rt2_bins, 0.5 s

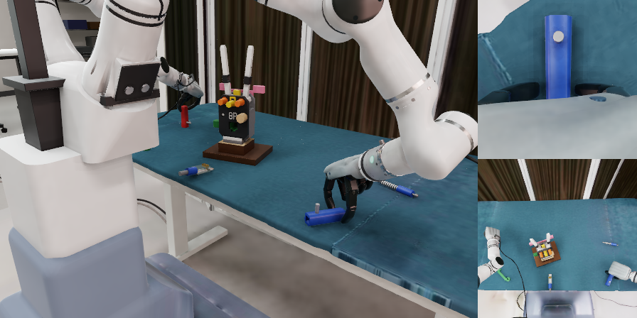R 308 -359 11, -22 14 -97, 53 84 0, 37, tips -11 95 124, -26 124 149, -24 69 86, -40 74 73, -55 78 62. L 563 419 70, -1 50 -86, 100 3 0, 36, tips -12 93 124, 3 125 151, 10 72 83, 28 75 80, 45 79 71. Camera -314 -648 377, 70 63 -35, 67 -74 0

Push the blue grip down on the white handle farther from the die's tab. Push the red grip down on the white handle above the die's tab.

0 128 128 128 129 127 127 255 129 131 124 128 123 127 128 128 128 128 128 128 128 128 128 128 128 127 127 128 128 255 128 130 124 128 123 127 128 128 128 128 128 128 128 128 128
